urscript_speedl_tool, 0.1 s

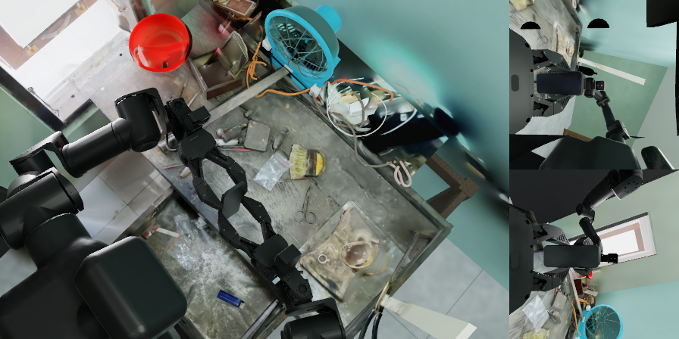R -52 1206 209, -62 14 77, 77 26 58, 61. L -48 1166 221, 58 7 -81, -78 -25 -58, 61. Camera 1395, 0 97 24, 100 0 0

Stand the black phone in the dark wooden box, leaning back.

speedl(in_tool([0.003, -0.002, 0.001, 0.00, 0.00, 0.00]), a=5) # right
rq_move(80) # right
speedl(in_tool([0.000, 0.000, 0.000, 0.00, 0.00, 0.00]), a=5) # left
rq_move(206) # left
